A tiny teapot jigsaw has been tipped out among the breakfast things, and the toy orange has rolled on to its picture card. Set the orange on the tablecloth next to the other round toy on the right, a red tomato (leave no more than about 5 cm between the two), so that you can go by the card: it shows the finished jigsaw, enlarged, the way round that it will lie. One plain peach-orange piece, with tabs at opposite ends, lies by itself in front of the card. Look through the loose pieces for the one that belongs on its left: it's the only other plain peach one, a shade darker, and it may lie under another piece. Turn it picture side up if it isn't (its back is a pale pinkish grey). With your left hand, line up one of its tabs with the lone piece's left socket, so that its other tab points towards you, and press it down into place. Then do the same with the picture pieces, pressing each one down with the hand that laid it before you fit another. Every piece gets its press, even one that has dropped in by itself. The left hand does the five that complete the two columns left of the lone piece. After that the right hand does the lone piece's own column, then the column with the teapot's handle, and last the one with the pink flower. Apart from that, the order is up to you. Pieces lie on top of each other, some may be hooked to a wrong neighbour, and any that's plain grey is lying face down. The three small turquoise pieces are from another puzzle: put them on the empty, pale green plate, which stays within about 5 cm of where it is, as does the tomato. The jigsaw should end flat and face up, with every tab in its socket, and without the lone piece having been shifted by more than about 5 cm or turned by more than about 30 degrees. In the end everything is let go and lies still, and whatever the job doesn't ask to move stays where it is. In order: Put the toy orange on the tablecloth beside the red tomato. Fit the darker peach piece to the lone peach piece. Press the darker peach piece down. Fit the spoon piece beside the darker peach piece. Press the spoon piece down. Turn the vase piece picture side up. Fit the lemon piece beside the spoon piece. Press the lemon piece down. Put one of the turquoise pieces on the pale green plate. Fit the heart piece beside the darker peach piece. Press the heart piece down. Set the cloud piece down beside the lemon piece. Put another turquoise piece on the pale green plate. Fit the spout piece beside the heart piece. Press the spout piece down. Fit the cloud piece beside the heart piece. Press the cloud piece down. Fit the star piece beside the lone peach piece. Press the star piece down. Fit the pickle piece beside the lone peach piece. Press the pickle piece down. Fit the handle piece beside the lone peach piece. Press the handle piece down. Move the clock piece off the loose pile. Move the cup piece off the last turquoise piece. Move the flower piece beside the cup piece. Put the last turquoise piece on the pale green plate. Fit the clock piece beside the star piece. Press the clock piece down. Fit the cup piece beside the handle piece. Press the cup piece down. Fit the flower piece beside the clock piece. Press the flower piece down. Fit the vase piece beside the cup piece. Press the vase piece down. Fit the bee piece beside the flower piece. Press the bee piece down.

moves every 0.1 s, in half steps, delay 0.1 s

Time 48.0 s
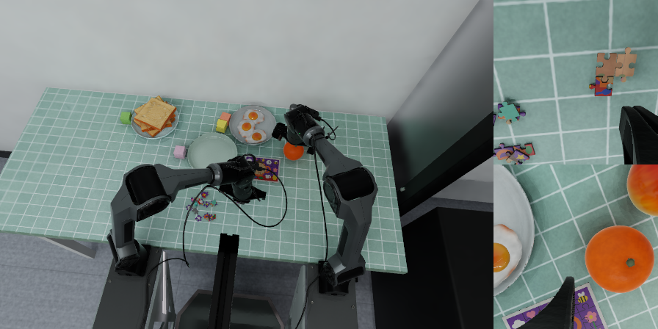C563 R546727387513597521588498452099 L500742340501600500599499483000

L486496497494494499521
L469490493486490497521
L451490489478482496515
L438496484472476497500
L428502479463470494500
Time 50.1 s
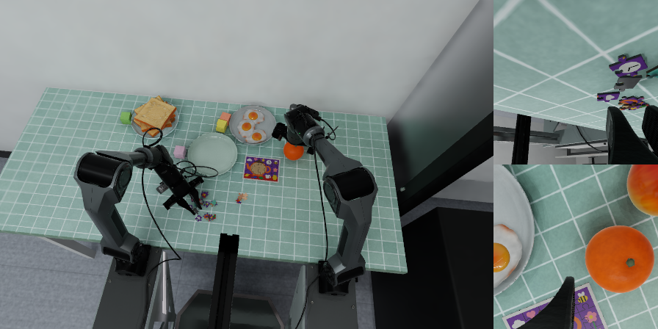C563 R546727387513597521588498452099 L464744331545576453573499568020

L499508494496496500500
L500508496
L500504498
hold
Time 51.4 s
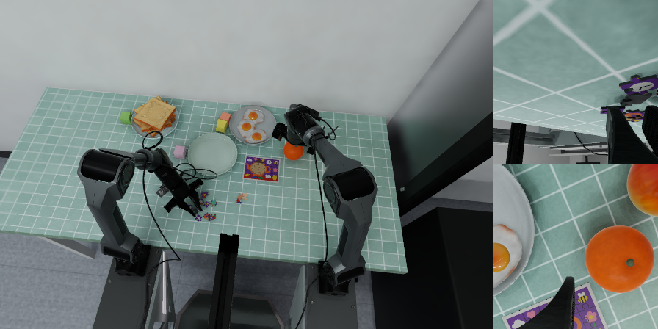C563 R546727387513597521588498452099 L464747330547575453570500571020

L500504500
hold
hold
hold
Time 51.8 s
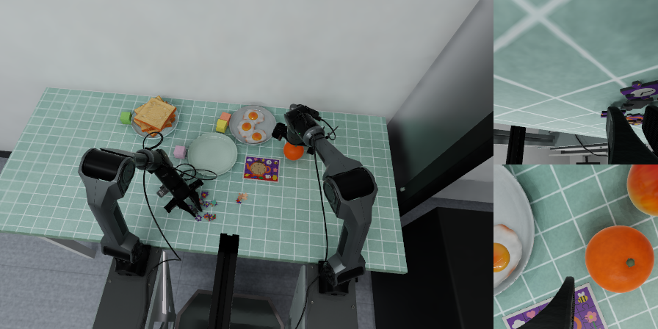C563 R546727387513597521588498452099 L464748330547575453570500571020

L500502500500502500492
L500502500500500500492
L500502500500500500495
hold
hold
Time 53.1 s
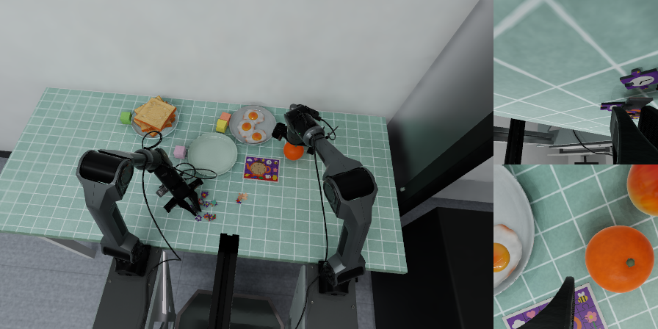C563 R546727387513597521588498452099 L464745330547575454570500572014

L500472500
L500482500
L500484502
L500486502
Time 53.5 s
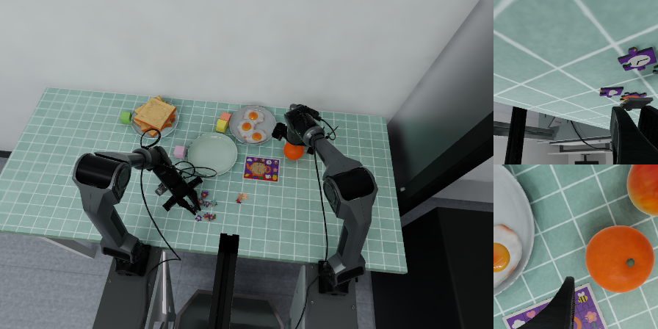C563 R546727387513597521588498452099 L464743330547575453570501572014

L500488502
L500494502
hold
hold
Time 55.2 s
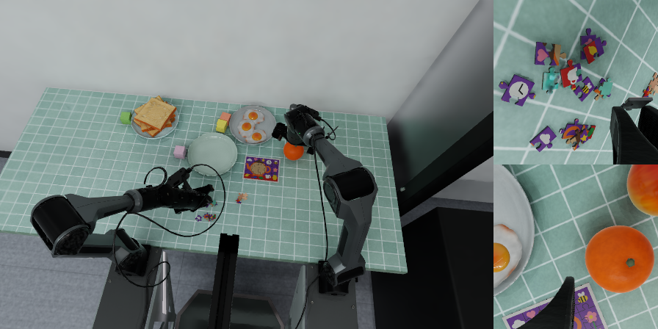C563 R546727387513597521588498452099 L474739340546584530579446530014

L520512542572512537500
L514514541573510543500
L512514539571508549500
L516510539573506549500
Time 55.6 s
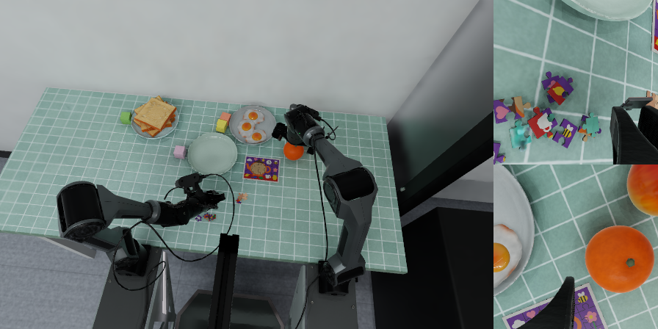C563 R546727387513597521588498452099 L478740344538576553588453506014

L516508537569504549500
L512508535567502550500
L509510529561502546500
L507512525554500543500
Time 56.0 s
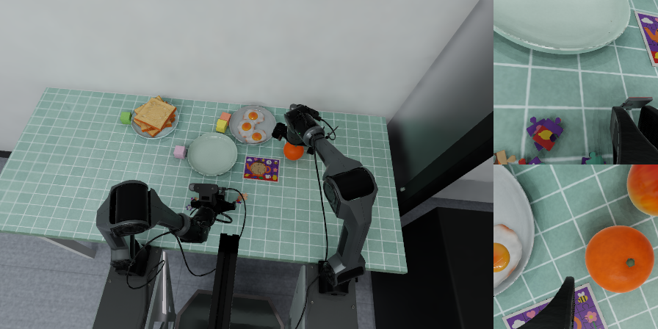C563 R546727387513597521588498452099 L483743350522559578597482486014

L500514516537498528500
L495514511522498516500
L493508507513498507500
L492502505508498503500
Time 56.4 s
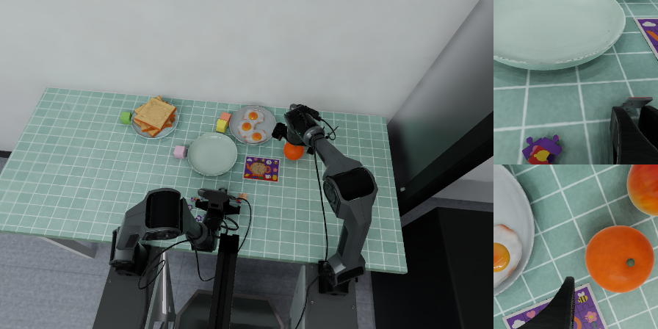C563 R546727387513597521588498452099 L483746353515548586599499483014

L494496505508498503500
L496494504508500503500
L496494504508500503500
L496494504508500503500
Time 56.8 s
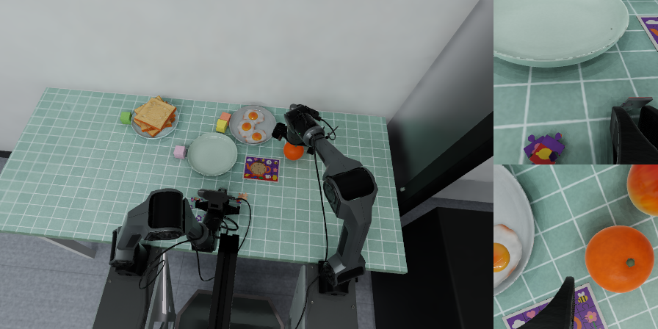C563 R546727387513597521588498452099 L483747353514548587599499484014

L496494502506500503500
L498496502
hold
hold
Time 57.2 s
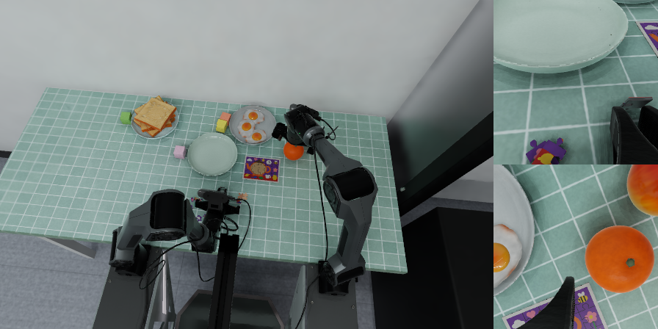C563 R546727387513597521588498452099 L483746353514545588599500484014

hold
L498500500500500500518
L498500500500500500518
L498500500500498500511
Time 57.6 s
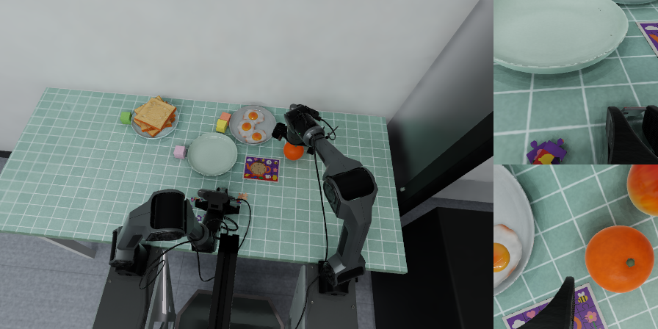C563 R546727387513597521588498452099 L483746353514545588599501484025

hold
hold
hold
hold
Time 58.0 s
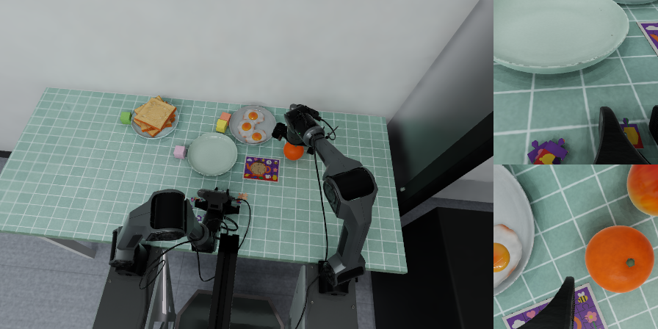C563 R546727387513597521588498452099 L483746353514545588599501484031

hold
hold
L502488500
L502476500
L504472496485510489500
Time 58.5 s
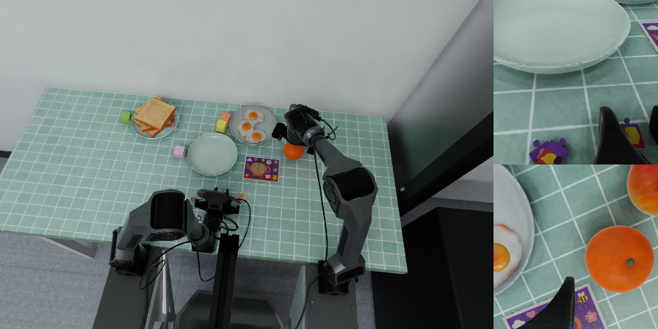C563 R546727387513597521588498452099 L482745353513545588599502485031

L507472489470518479500
L508482483453526474500
L510492479445532473500
L513496473440538480500
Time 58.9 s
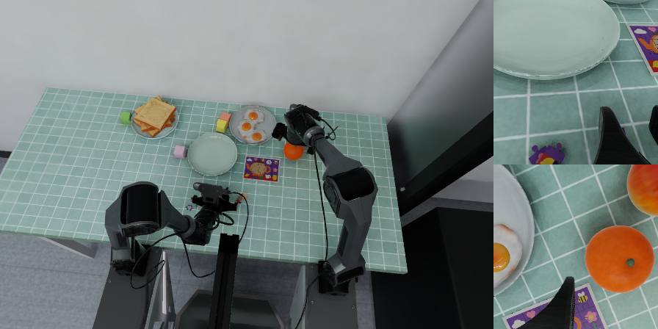C563 R546727387513597521588498452099 L483741353522553582597492479031

L515498466438542486500
L512500461442548500500
L508502459447550511500
L508500461457558530500
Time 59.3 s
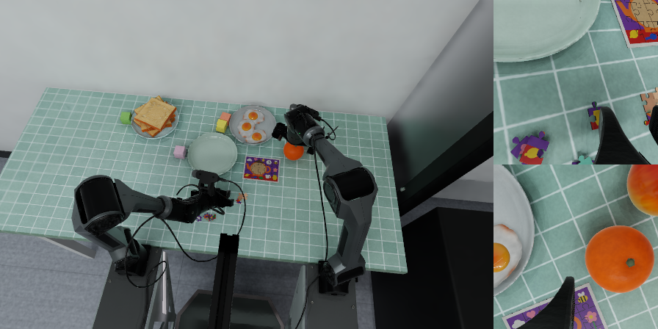C563 R546727387513597521588498452099 L486741348543575550590472465031

L506500463462564544500
L499504468471562555500
L489510473480562562500
L484518477486554564500
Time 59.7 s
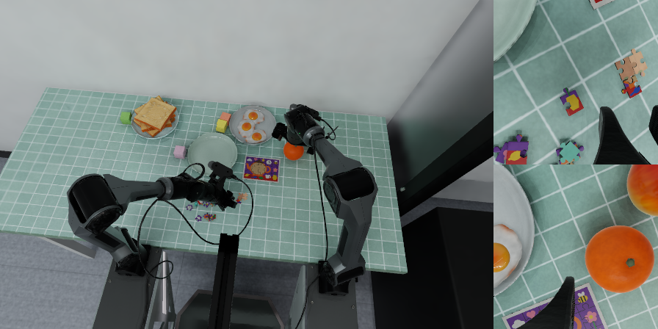C563 R546727387513597521588498452099 L489741344537591520578480441031

L480522482492548563500
L482516486496532545500
L481508492499516526500
L484502498499504512500
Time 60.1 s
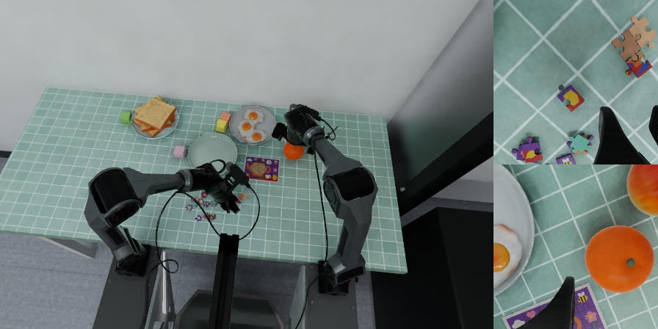C563 R546727387513597521588498452099 L488743341515598509565498424031

L488500499499500508500
L490500499499500506500
L490500499499500506500
L492500499
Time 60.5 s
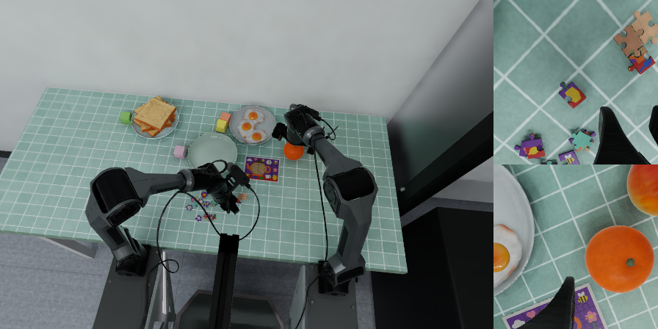C563 R546727387513597521588498452099 L488744341512599509564499423031

L494500499
hold
hold
hold
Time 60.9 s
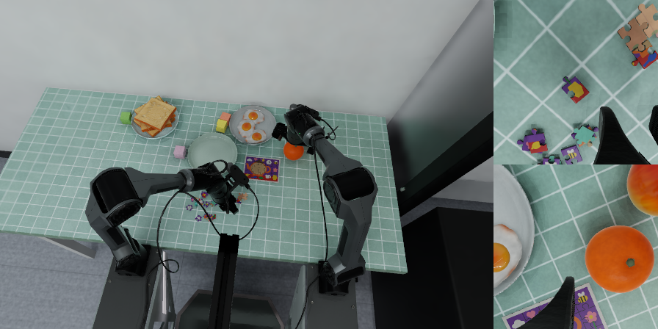C563 R546727387513597521588498452099 L487744341511599508564500423031

hold
L475492515496494504490
L450482527491488509490
L445478532491486511494
L445486532491486509500
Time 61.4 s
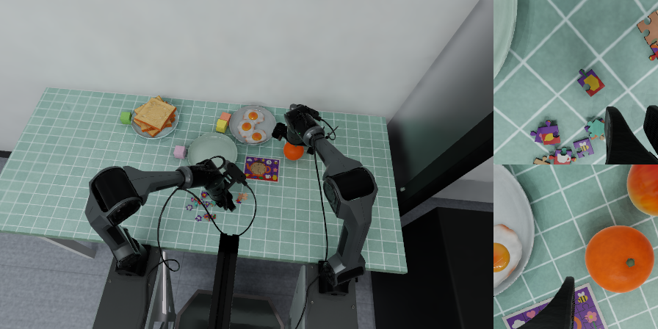C563 R546727387513597521588498452099 L482743343506600506567500426022

L456494526490486505500
L462500524492488503500
L470500519492490503500
L475504513494492503500
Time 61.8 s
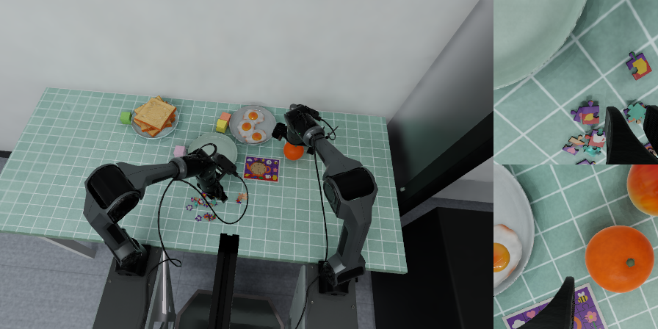C563 R546727387513597521588498452099 L474742348502600503572501431022

L481504510494494503500
L486508503
L490512501
L492514499
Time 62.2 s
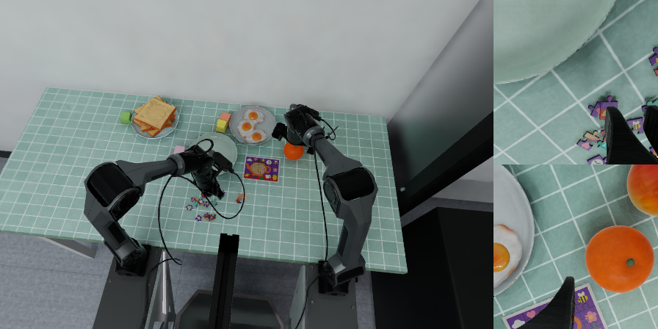C563 R546727387513597521588498452099 L471743350500600501574501433022

L489518495
L489520495
L494514497
L498510498
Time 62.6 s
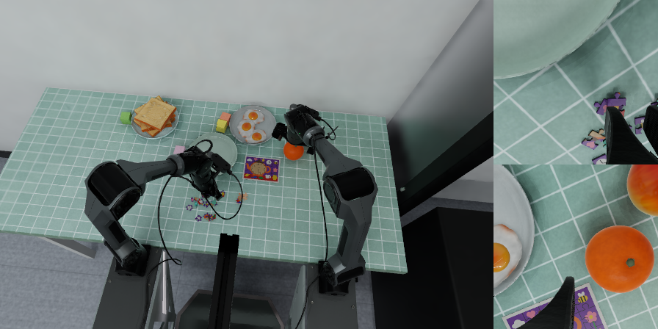C563 R546727387513597521588498452099 L469745349498600500574501432022

L500506500
L500506500
L502504500
L502504500
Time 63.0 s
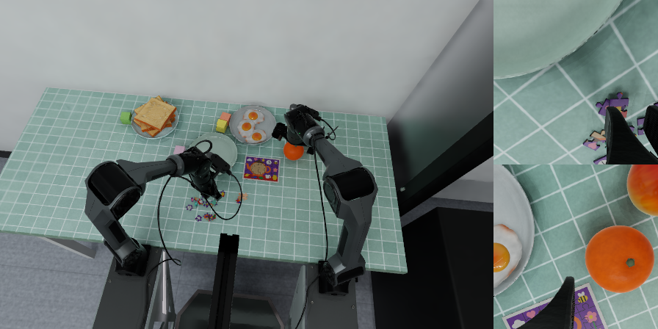C563 R546727387513597521588498452099 L469745349498600500574501432022

L500504498
hold
hold
hold
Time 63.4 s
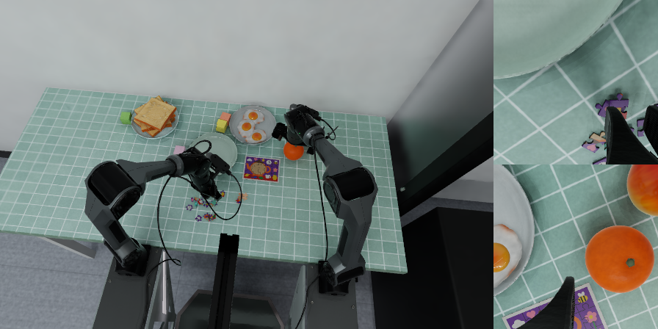C563 R546727387513597521588498452099 L469746349500600499574500433022

hold
L498506500500498500500
L494510501500494500500
L494512499500494500500
L492512499
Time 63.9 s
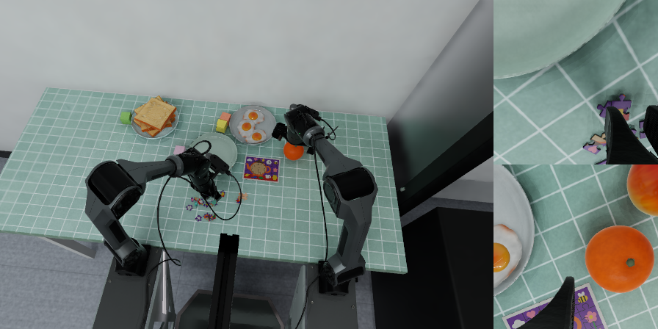C563 R546727387513597521588498452099 L469746349500600499575500433022

L494512499
L494512499
L494510499
L496506500
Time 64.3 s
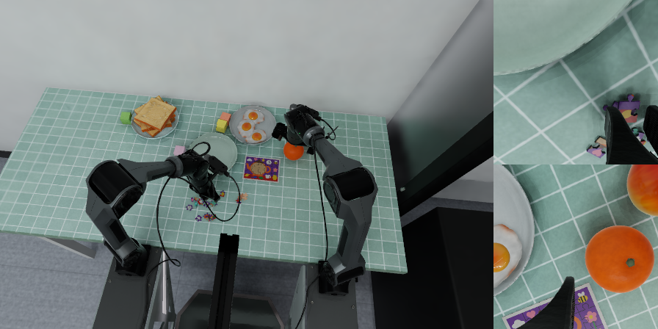C563 R546727387513597521588498452099 L468748348500600499575500434022

L496504500
hold
hold
hold
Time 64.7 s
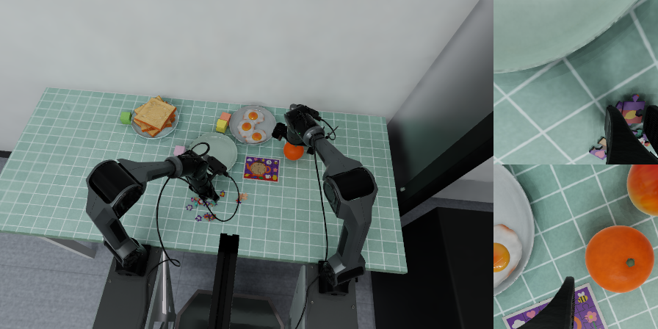C563 R546727387513597521588498452099 L467749348500600500576500435022

hold
L500500500500500500490
L500500500500500500490
L500500500500500500495
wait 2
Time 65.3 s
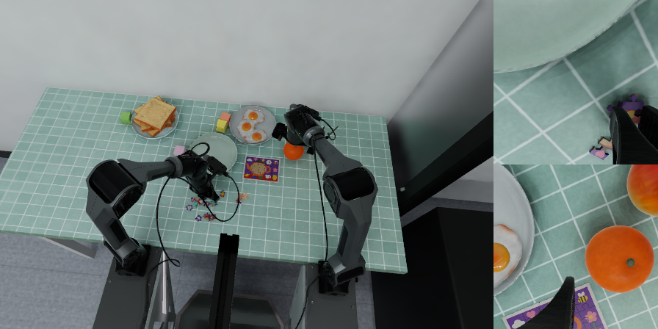C563 R546727387513597521588498452099 L467749348500600499576500435014

hold
L500496500
L500492500
L500482500
L500470500
L502460500
L502450502
L502462502
L502474502
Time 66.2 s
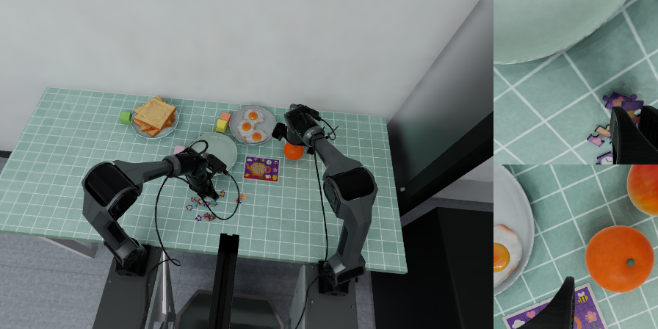C563 R546727387513597521588498452099 L467745348500600499576500435014

L502482502
L502484502
L502486504
L502486504
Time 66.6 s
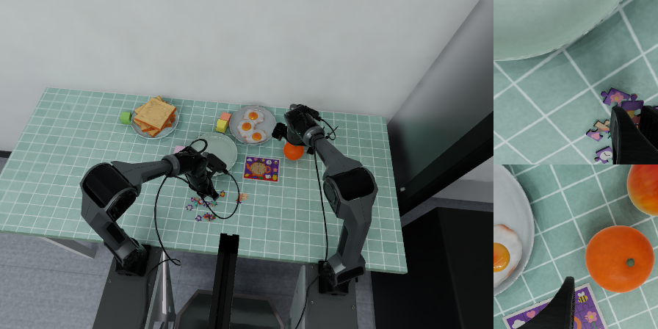C563 R546727387513597521588498452099 L467744348500600499576500435014

L502488502
L500492502
hold
hold
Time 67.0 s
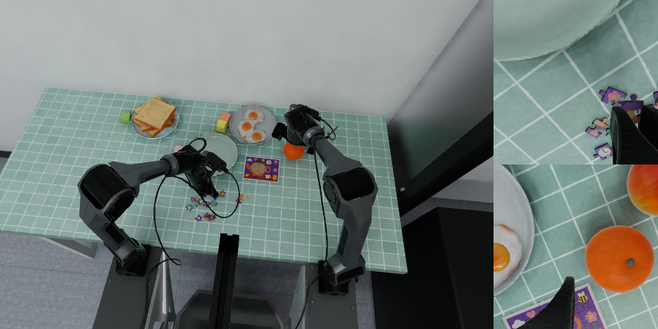C563 R546727387513597521588498452099 L467742348500600499576500435014

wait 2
L522496496500488500500
L544490494500478500500
L577490486500462500500
L599498480498452500500
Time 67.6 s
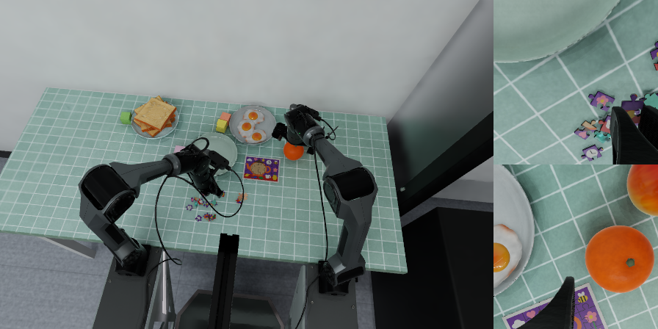C563 R546727387513597521588498452099 L472740348502600501581499441014

L610508477496444500500
L612514477496442502500
L594518479496448502500
L577522482496456504500
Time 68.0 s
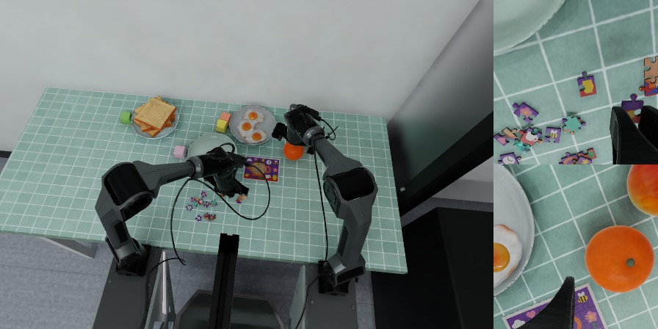C563 R546727387513597521588498452099 L490740345503600500594497467014

L537528488498474504500
L507532493498488504500
L492530497
L488532499
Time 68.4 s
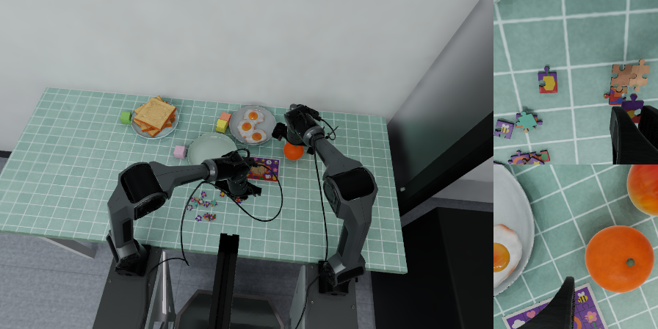C563 R546727387513597521588498452099 L497742343502600500598498482014

L492526501
L494522501
L496518500
L496516500
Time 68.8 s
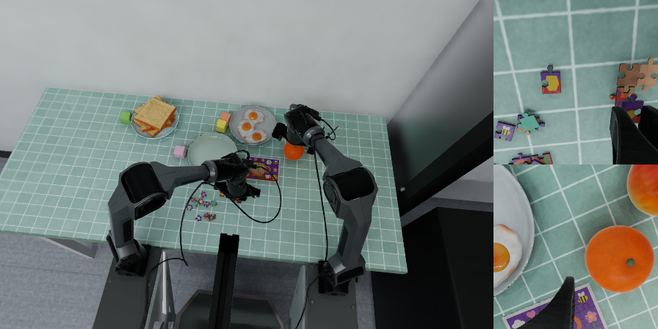C563 R546727387513597521588498452099 L496743343501600499598499483014

L496516500
L496516500
L496514500
L496508502
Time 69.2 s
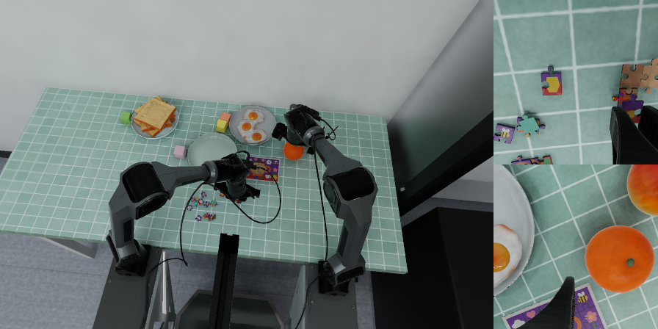C563 R546727387513597521588498452099 L496744343501600499598499483014

L498504502
hold
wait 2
L496506500
L492510501
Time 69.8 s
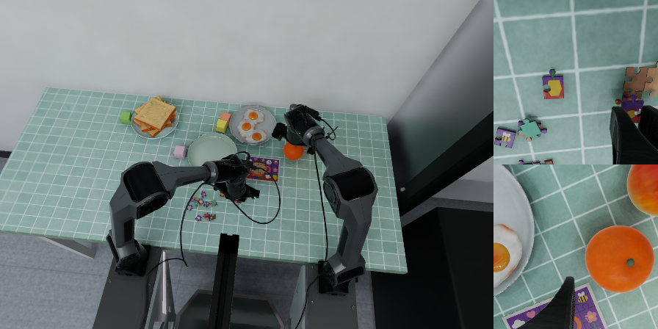C563 R546727387513597521588498452099 L496745343501600499598499482014

L492510501
L492512501
L492512501
L494512503
